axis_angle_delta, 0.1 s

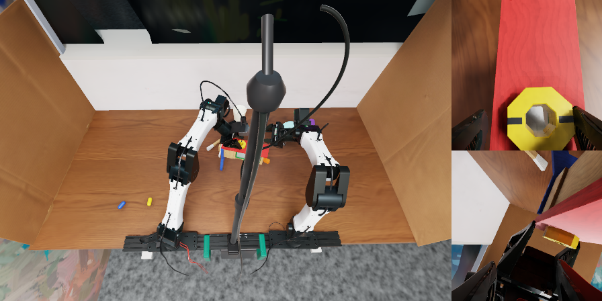R 391 -131 228, 33 82 -47, -90 13 -41, 41. L 382 -42 191, -15 -66 -74, -98 22 0, 55. Camera -184 42 995, 55 -2 -84, -2 -100 1

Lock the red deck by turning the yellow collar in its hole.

right position: 3.9 -3.6 -0.3; rotation: -0.79 0.25 -0.56 11.8; gripper: 3.0
left position: 0.5 2.5 2.4; rotation: 0.18 0.36 0.91 1.4; gripper: 5.7
